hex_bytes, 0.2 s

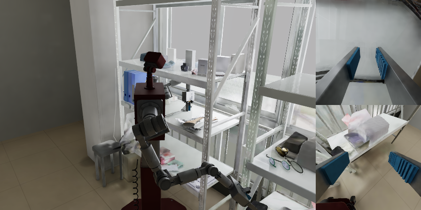R 501 931 1016, 74 67 0, 1 -2 -100, 74. L 273 776 2001, 0 97 -23, -61 -18 -77, 30. Base. Head 50 46. Camera 825, 0 34 94, 100 0 0

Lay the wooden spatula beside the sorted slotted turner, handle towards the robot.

80080080080080080000092880F81696F823B2F9A2800800800800800
